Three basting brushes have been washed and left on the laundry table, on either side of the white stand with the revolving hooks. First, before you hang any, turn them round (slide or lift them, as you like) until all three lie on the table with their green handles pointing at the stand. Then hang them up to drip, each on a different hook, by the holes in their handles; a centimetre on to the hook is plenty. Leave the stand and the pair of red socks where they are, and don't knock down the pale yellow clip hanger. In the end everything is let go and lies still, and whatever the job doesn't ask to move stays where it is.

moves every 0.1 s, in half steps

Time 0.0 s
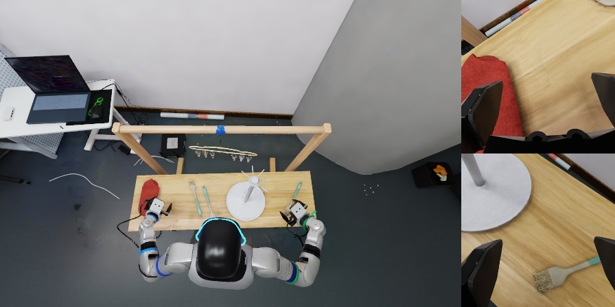C569 R569761286453563562574489566080e569719221 L419777295516564575590521462080e429729223

R504502502496508496460 L516500503494494500460
R506504504489516493460 L533502508486488501460
R509506507483526489474 L557502512478478499473
R513506511479532487492 L571504513470472500492
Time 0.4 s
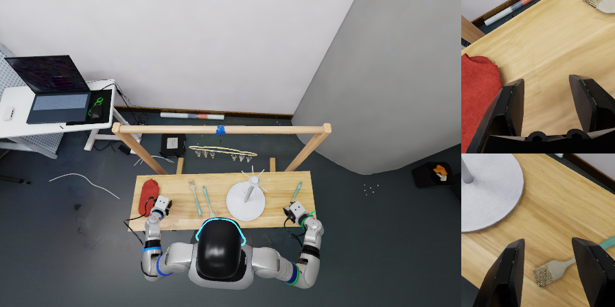C569 R570762287463569562581490558041e569718220 L424777297509570571593519469040e431731225

R515508509475536488500 L579506513466472498500
R515510507473538488500 L581508509464472496500
R513510507471538490500 L582512503462472495500
R512510505471538492500 L582512501462472495500
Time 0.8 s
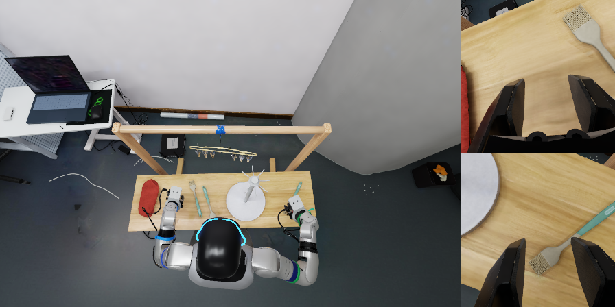C569 R573763289482580557591492540040e570718223 L438776302499582558598512485040e437737237

R514512503472538494500 L582512499462474495500
R514516501470538494500 L580510499460476495500
R516518501472540496500 L584510500459476493500
R516520499472540498500 L598504503461478483500
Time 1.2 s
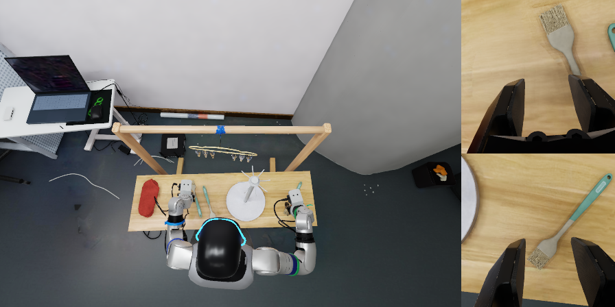C569 R575765291497588547598494519040e570720231 L450778304490592539599510501040e447739251

R512518493480528499500 L582500503475488482500
R514520495482528501500 L568502503475488486500
R514520499482532501500 L567500512477484489500
R510514503486526501500 L567498512481490487500e524484536
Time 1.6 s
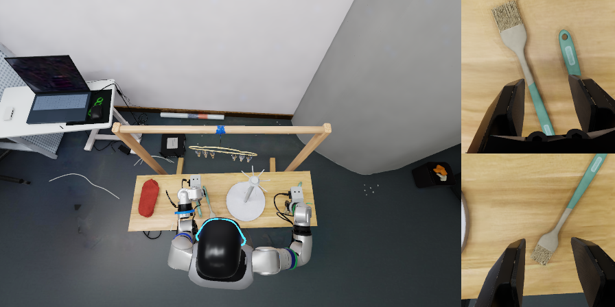C569 R576768292503592538600497501040e568723238 L462779305495597523599503511040e457738260

R516520499486530501500 L549500509484490493500e502484528
R518524503488536501500 L553498511485492491500
R514516505492528501500 L555496508489496491500
R520516505492530501500 L532496506496500494500
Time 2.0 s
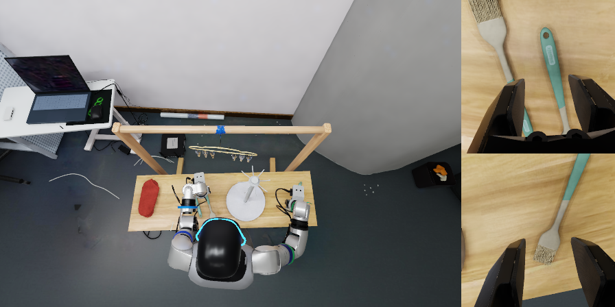C569 R578771292506595532599498485040e565725243 L467779306496599514598501518040e457736264

R520518507494534500500 L518494505
R515516507494528500500 L519490509504506498500
R514514503494526500500 L517490509504506498500e488494507
R515512507496522500500 L519490509504506498500e486494507
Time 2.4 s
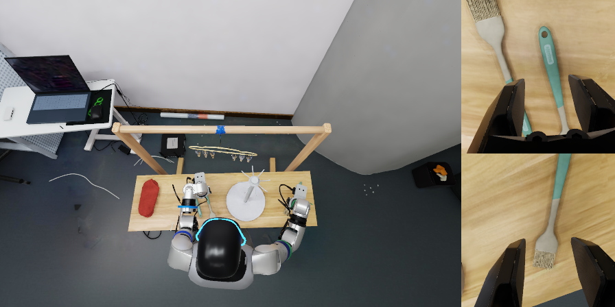C569 R580775293510596526594499466040e562727248 L468779306496599514598501518040e457735264

R511514509496522500500 L516492507504506496500
R513510507496520498500 L514496503
R509510509498520500500e495494518 L500496504
R511510509498520500500e497492518
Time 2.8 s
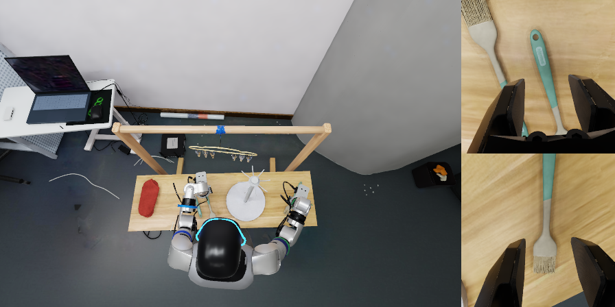C569 R582777293513597522589498454040e560727252 L470779306498599515599499516040e456735265

R503508514500514504500
R503500514500508500500
R499498508
R499494510
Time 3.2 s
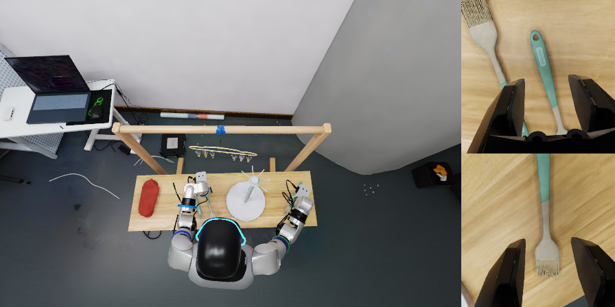C569 R583779293513597520585500447040e559726254 L470778307498599515599499516040e456735265

R497496510
R497496510
R496498506
R498498504
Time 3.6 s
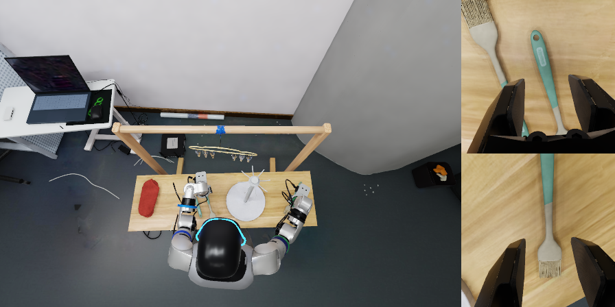C569 R583779294513597521585500448040e559726254 L470778307498599515599499516040e456735265

R500498504
hold
hold
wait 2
R504504502 L500506500
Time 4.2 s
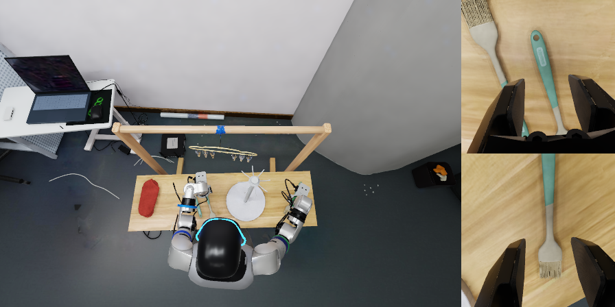C569 R583779295513597521586499448040e559726254 L470778307499599515599499516040e456735265

R504510504502498500500 L500512500
R506512502 L496514500
R508512501 L492516499
R510514499 L492518499
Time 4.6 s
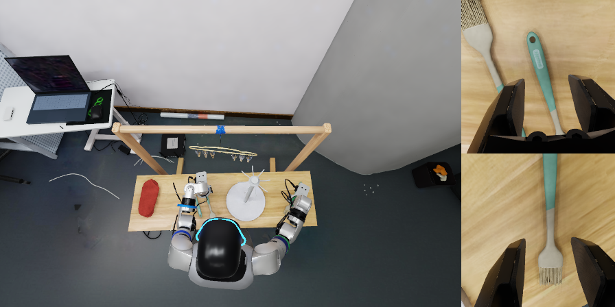C569 R583781296513597522586500449040e559726255 L471780307500599516599498515040e455735265

R508512499 L492516499
R508512501500498498500 L492518499
R508514501 L494518498
R510512501 L492518499
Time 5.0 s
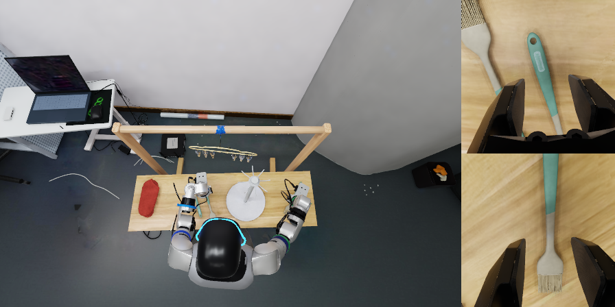C569 R584783296513597522587500450040e559725255 L470782307500599515599498515040e455734265

R510512501 L494516500
R508512501 L492518501
R508512499502500498500 L494516500
R508512499 L492516501
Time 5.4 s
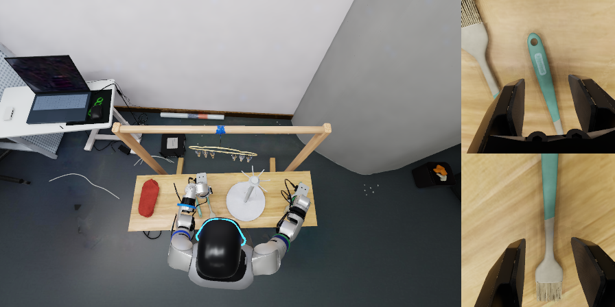C569 R585785297514596523587499451040e559724257 L470785307500599515599498515040e454734265

R508514499 L494516500
R504516498 L492514501
R504514498 L494514500
R504514498 L494516500
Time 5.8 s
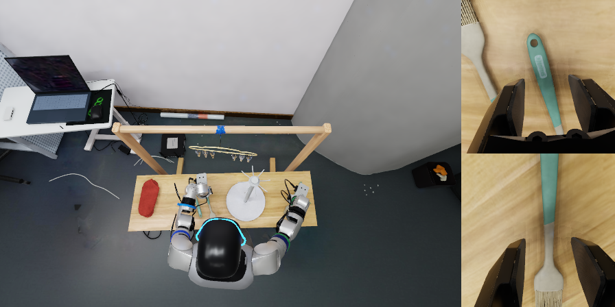C569 R585787297514596523587500451040e559724257 L470787307500599515599498515040e454734265

R504514496 L494514500
R502514496 L492514501
R502514498 L494514500
R500514498 L494514500
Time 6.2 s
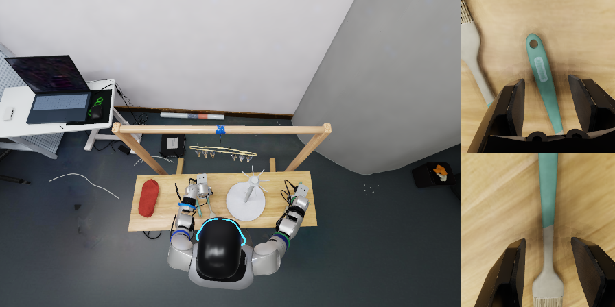C569 R586789297514596524587499450040e559723259 L470790307500599515599498516040e454734265

R500514496 L494514500
R502514496 L494514500
R500516496 L492514501
R500518494 L492514501
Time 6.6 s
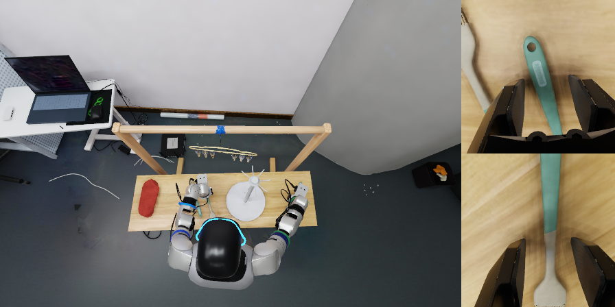C569 R586790298514596525587500450040e559721261 L470791307500599515599498515040e454734266

R500500500500500500500 L500500500500500500500
R500500500 L500500500
hold
R500502496
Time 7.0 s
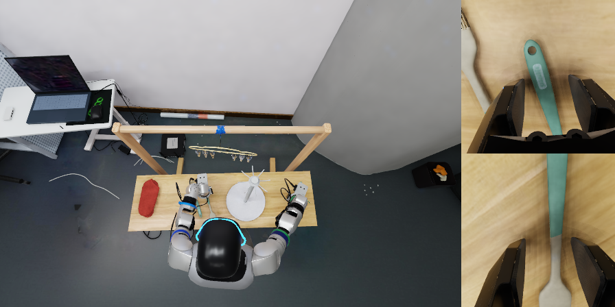C569 R585790299514596525587501450040e558719263 L470791308500599516599498515040e454733266

R506502494500500498461 L500502498500500500460
R506502494500500498461e501510490 L500500500500500500460
R502500498500500500476 L500500500500500500475
R498502496498500500492 L498502498500500500484
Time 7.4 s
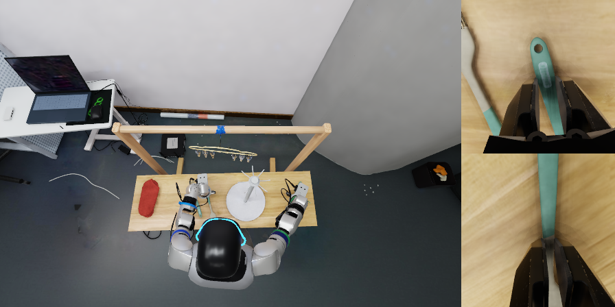C569 R586790299515596525587500451009e558720262 L471791308500599516599497515016e454733266

R498502496498502500492 L498502500500500500484
R500500498500500500492 L498500500500500500484
L498500498
L496500498
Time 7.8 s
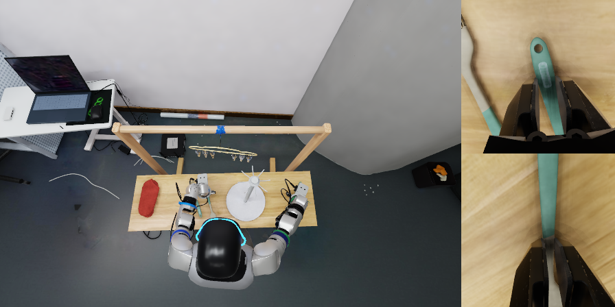C569 R586790299515596525587499451009e558720262 L471791308501599516599497515016e454733266

L498500500
hold
hold
R498480500 L500478500
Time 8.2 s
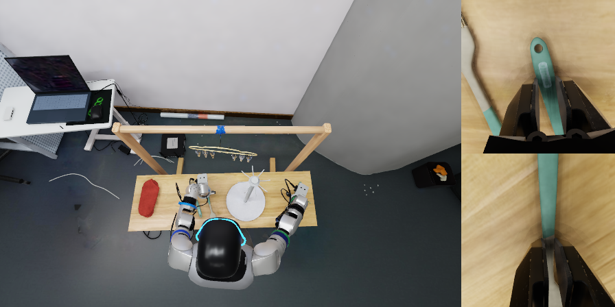C569 R586790298515596525587499451009e559721261 L470791308500599516599498515016e454734266

R500458500 L500456500
R498448498502486500492 L515450489500516498490
R494450498504472500492 L526456474500532496490
R495466492502460498492 L528472464500542496490
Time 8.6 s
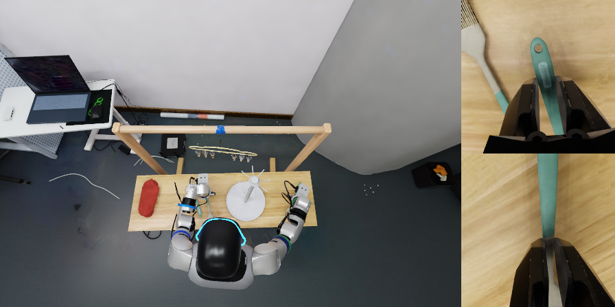C569 R586784296512596526591500459009e561724254 L471784305500599515600500504016e454735265

R493478490502456500492 L532482464500546496490
R493488488502454500492 L532492462500548498490
R493492488502454500492 L533496460500550498490e480500493
R491492489502454500492 L533498458500550498490e474496496
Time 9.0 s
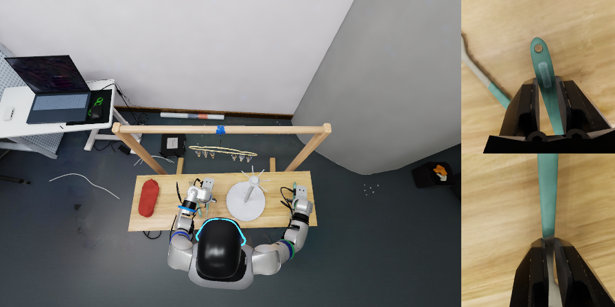C569 R584783293503596527599501485009e565723249 L474782300503599516597501477016e453736263

R493494486502454498492 L535500456498550496490
R495494486504454498492 L543500451496550494490
R497494488504454498492 L533500454498548496490
R499494486504456498492 L531500456498548498490e486494503
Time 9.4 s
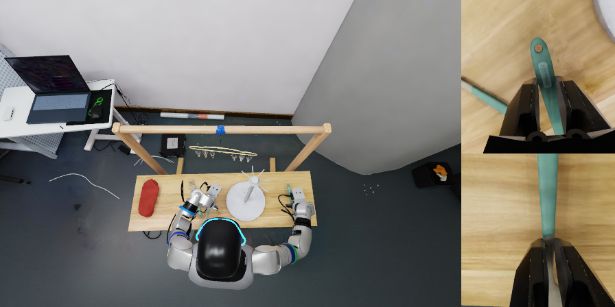C569 R582783290495596527599502513009e568721244 L480782292508599513586500449016e451735262

R501494486502456498492 L529500456498548498490e482490507
R501494484502456498492 L527502456498548500490
R501494484502454496492 L537500451496548496490
R501494482502454496492 L529502458500548500490
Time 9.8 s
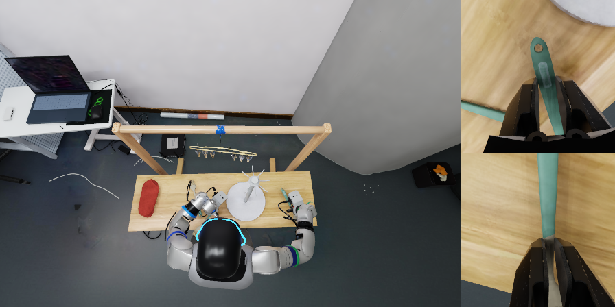C569 R580782286487596525592502540009e570719241 L485782285512599510568499427016e449734263

R501494484504454498492 L527504460500548500490
R503494484504456498492 L522522462502544500490
R505494482504456498492 L518538467502538500490
R507494480502458496492 L511542483502522500490e493484516
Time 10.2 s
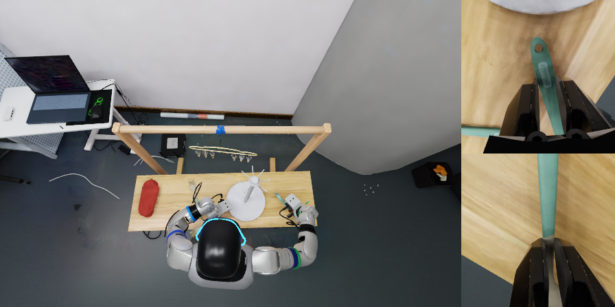C569 R578782283480596521577502564009e571717239 L488786279514599507548499412016e448733265

R507496480502456496492 L508538493502510500490e495484518
R507496480502456496492 L506528496
R507498478500456496492 L504520494
R509498477500458496492 L502510500500498500524
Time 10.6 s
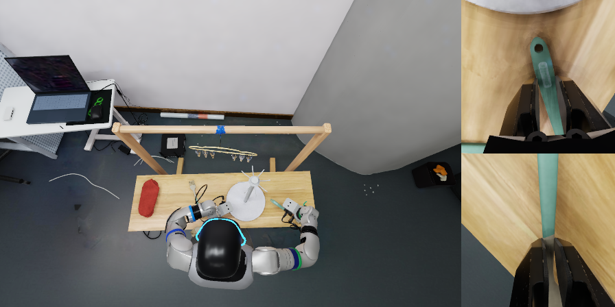C569 R577782280475596515556502583009e572716238 L488790278514599506545500411018e448731267

R509500477500458496492 L502504502500498498524
R509516481502462498492 L502500502500498500518
R509530483502466498492 L502500502e499490510
R511536487502480498492 L502476502e495486514
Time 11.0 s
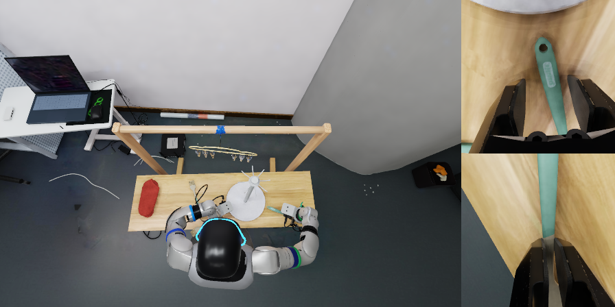C569 R576785277472595510537502593009e571717240 L488790279513599508544501410038e448731267

R513534489500492496492 L504456496
R514524493 L498448494496514496500
R514514493 L490450503498530494500
R514506495500504498531 L482464505500540494500
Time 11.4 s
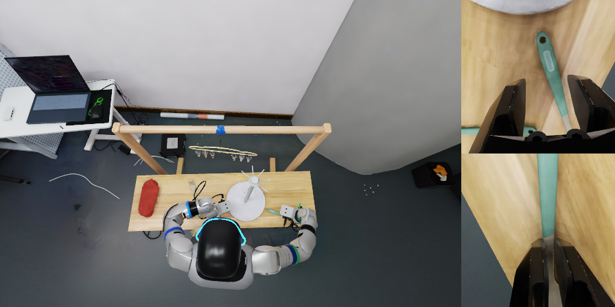C569 R576790276472596508533502594013e569720243 L487782279516599505535499406038e445725271

R512500497500502498531 L482478503502544494500e470442530
R510498499500502498523 L480486503502544494500e472440526
R510500497500502498505 L482490501501546492500
R510476499 L484494499499546492500
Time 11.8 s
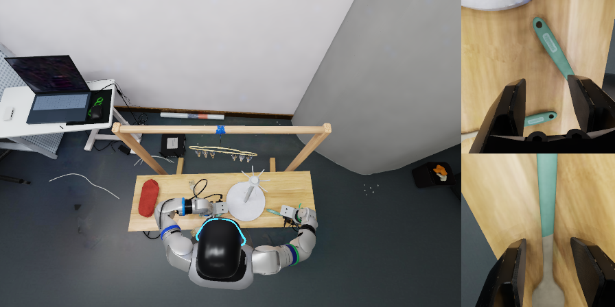C569 R577790276473596508533501594039e569720242 L482779280519598501509499400038e439715275

R508454499 L484494505501546492500
R473448512505502508500 L484496505502540494500
R442454530509502515500 L484496505502536494500
R432462533509502517500 L488496507502532496500
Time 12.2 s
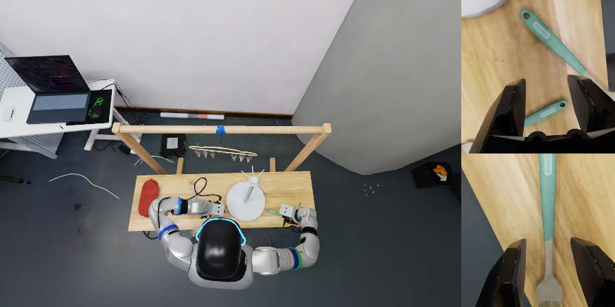C569 R573784276470595509533502594039e572716238 L479778280522598496488498401038e436709276

R434470532507502518500 L487496511502536496500
R434478530507502518500 L485496511502540494500
R455488521505504512500 L479498513502542494500
R477492516504502506500 L477500512502544494500
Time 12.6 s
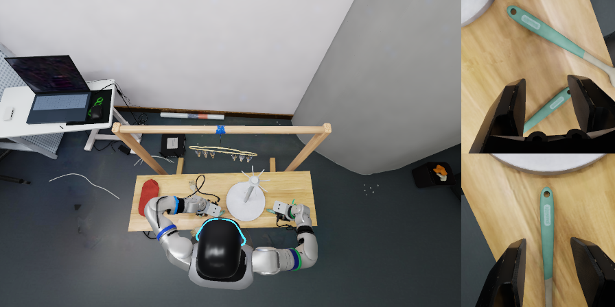C569 R562781280461592511533502594039e572717237 L475777281523597489463498407038e434704276

R497494510 L477502514500546494500
R499494508 L477502514500546494500
R498494506 L477502516502546496500
R498494506 L475504516502544496500
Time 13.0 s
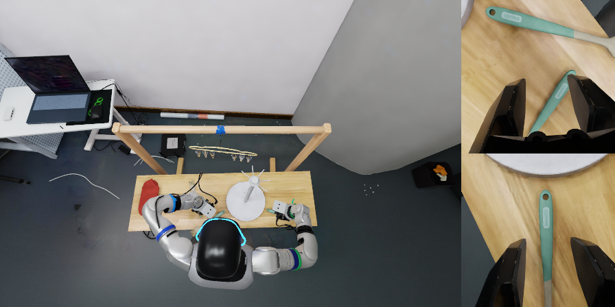C569 R562780281461591512533502594039e572717237 L471778282522596481439498421038e433702275

R500496506 L475504516500544496500
L473506516500544496500
L473506516500546496500
L475506516500542496500
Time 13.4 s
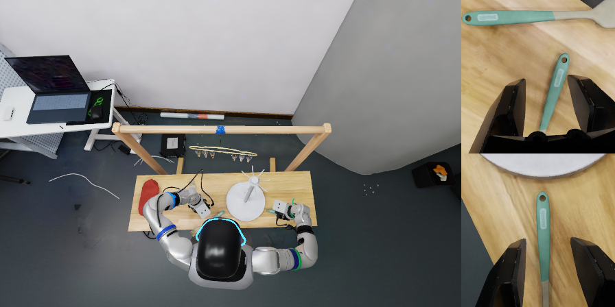C569 R562780282461591513534501594039e572717237 L467779283518595473420499440038e434702276

L481502513500530498500e502510500
L483502513500524498500e502510500
L487500515502524498500
L485500517502526498500
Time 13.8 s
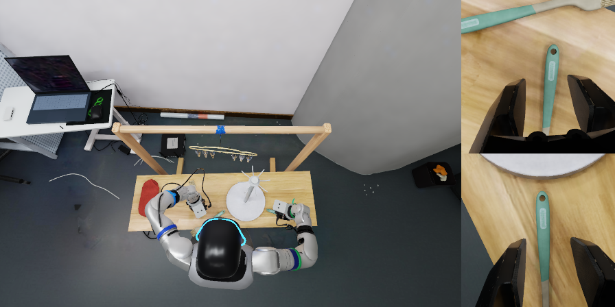C569 R562780282461591513534501594039e572717237 L464780283514594469411499455038e435704276

L489500513502518498500
L487500515502518498500
L485502515502520500500
L489502513502514500500
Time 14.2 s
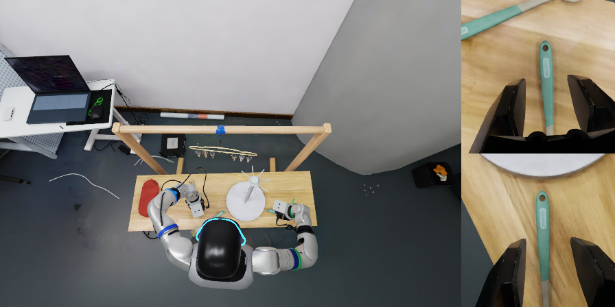C569 R562780282461591513534501594039e572717237 L462780284511593466406499467038e436705277

L493498513
L497498510
L497498510
L497498512
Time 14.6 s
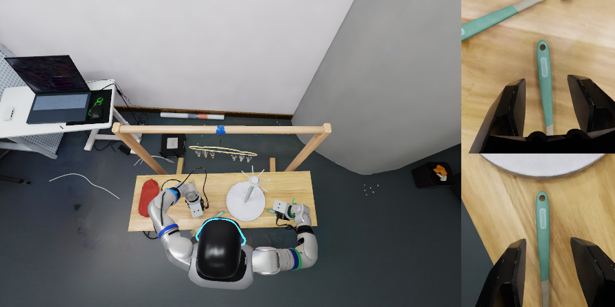C569 R562780282461591513534501594039e572717237 L462781284510593466405499469038e437705278

L497498510
L499498508
L500498506
L500498504
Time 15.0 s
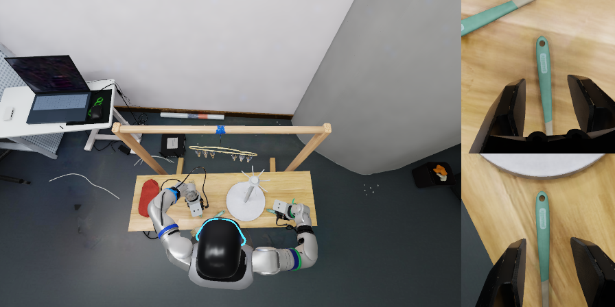C569 R562780282461591513534501594039e572717237 L462780285510594467405499468038e437705278

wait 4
L502514498
L504526496502502500500
L504534496
L502532496
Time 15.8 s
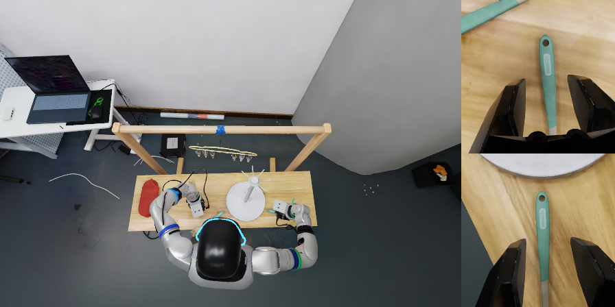C569 R562780282461591513534501594039e572717237 L463784285511594468405500469038e438707278

L500528496
L498522496
L496520494
L496518494
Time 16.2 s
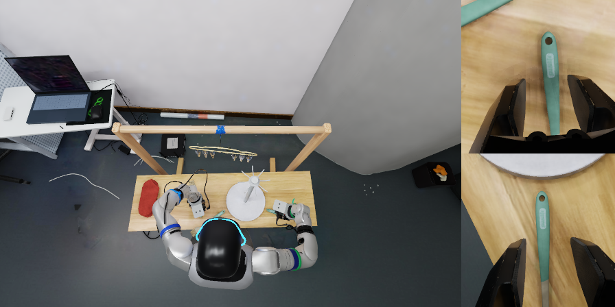C569 R562780282461591513534501594039e572717237 L463788285511594469405501468038e440710278

L496520494
L496516494
L496514494
L495512492
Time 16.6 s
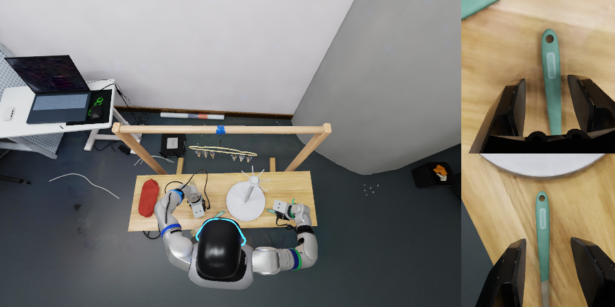C569 R562780282461591513534501594039e572717237 L463790285511594469405501468038e441712278

L495510492498502502462
L495506492498502502462
L495504492498500502476
L495504492498500502486
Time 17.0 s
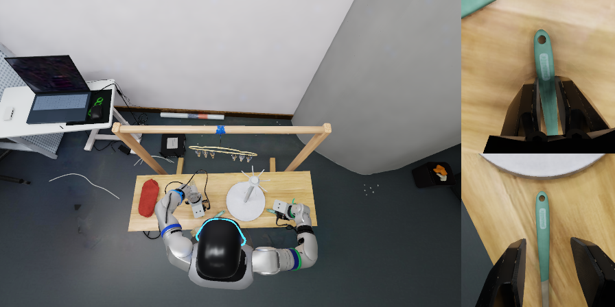C569 R562780282461591513534501594039e572717237 L463790285511594469405501469015e441712278

L495504492498500502486
L495504492498500502486
L496504494
L496504494
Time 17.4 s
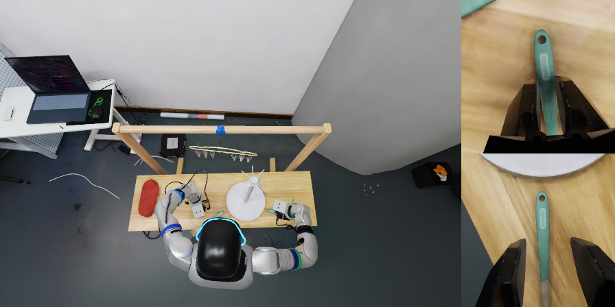C569 R562780282461591513534501594039e572717237 L463790285511595469405501468015e441712278

L496504494
L497504492
L497504492
L498504494
L496504494
L496504494
L497482492
L497460492
L510452497498486500490
L526456502500472496490
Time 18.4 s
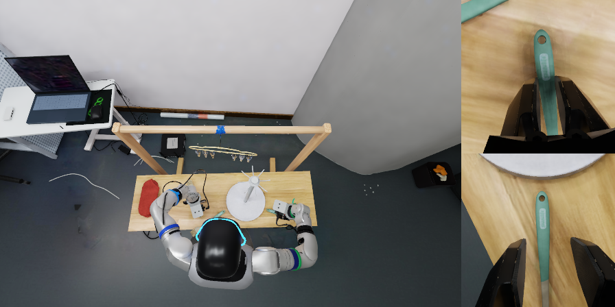C569 R562780282461591513534501594039e572717237 L461786284508595469406498467015e438708277

L535472508500460496490
L537482512500454496490
L537490514500452496490
L533492512500452496490
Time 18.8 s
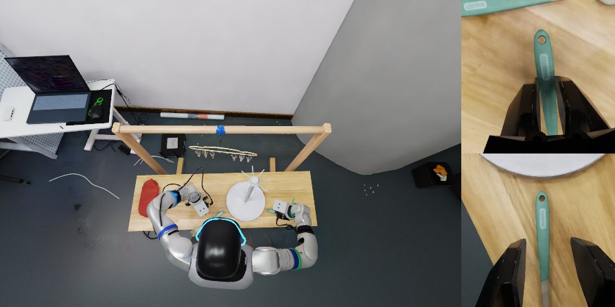C569 R562780282461591513534501594039e572717237 L466783286517595473418498442015e435706276

L533494510500452498490
L533494512500452498490
L533494514500452496490
L531494514502452496490e493512490
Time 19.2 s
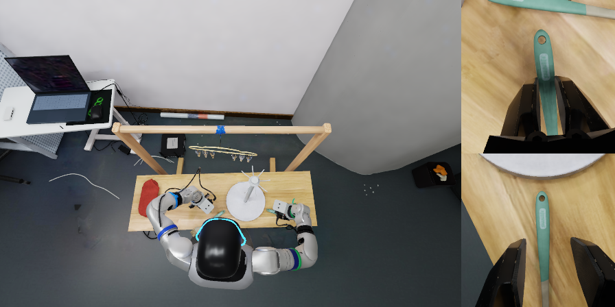C569 R562780282461591513534501594039e572717237 L471783287524595478437498422015e435707276

L531494512502452496490e493514490
L531492516502452498490
L533492518502452498490
L533494514500452498490
